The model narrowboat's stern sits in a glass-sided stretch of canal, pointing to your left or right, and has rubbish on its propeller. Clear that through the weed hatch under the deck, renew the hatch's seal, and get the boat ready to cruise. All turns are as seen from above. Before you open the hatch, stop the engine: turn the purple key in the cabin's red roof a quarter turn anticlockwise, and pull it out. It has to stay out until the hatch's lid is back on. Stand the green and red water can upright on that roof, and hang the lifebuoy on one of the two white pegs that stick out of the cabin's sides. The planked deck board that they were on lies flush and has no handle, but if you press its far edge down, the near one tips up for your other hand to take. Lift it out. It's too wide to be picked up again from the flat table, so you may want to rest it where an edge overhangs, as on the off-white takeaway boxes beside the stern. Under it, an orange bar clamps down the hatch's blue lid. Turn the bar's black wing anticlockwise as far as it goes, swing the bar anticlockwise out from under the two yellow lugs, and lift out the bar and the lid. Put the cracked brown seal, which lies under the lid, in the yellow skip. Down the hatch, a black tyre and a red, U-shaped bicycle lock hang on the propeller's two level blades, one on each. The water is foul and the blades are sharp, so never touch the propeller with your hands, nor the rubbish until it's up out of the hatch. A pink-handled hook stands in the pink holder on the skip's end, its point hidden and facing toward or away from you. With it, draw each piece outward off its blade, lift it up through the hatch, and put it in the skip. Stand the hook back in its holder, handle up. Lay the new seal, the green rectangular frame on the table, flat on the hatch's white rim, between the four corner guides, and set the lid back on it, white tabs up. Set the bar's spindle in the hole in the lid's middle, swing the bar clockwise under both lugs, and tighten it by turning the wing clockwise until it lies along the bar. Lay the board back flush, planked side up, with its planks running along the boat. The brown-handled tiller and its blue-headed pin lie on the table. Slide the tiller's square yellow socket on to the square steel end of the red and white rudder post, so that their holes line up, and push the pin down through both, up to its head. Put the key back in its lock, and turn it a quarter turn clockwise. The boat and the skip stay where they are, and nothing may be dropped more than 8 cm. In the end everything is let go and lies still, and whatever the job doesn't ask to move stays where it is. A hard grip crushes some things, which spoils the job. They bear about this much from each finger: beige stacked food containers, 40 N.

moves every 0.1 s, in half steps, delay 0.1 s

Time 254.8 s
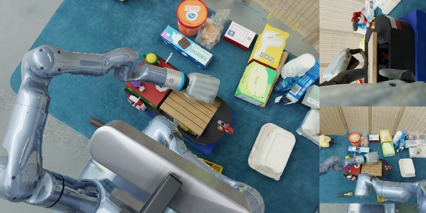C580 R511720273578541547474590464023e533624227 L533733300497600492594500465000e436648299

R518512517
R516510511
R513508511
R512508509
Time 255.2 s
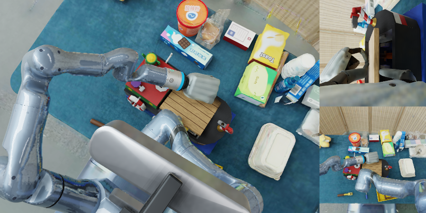C580 R514722276578541547474590464023e533626228 L533733300497600492594500465000e436648299

R510508508
R510508508
R509506507
R508506502500500500489
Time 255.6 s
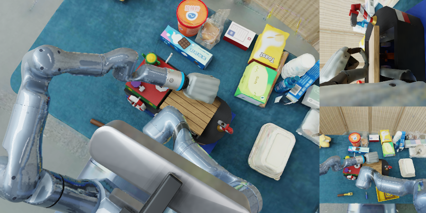C580 R515723278578541547474590464023e533628228 L533733300497600492594500465000e436648299

R508506502500500500489
R507504503500500500485
R503502501500500500489
R503500501500500500494
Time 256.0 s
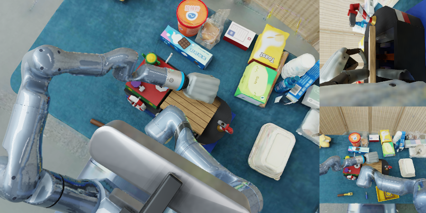C580 R516724278578541547474590464010e534628228 L533733300497600492594500465000e436648299

R503500501500500500494
R503500501500500500494
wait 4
R500498500
R499498498
R498498497
R498496497
R496498498
R496498498
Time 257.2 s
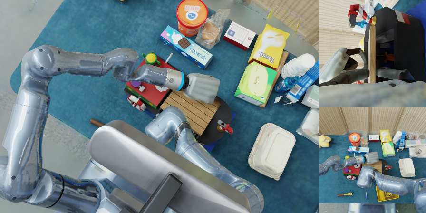C580 R516723278578541547474590464010e534628228 L533733300497600492594500465000e436648299

R496498498
R497498499
R496498500
R497498499
R497500499
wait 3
R496500498500500500514
R495498496500500500509
